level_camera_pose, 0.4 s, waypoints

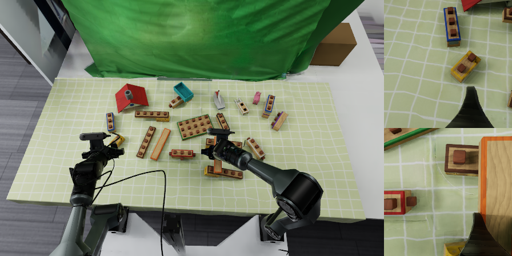R 107 896 338, 1 96 29, 100 0 -5, 31. L -324 820 339, -7 74 67, 99 -1 11, 45. Camera 977, 0 89 46, 100 0 0
R527724335501596529600500495031 L419705335493574567599499511045

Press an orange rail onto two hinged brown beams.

R527725334500596529600501495000 L419705335493574567599499511046
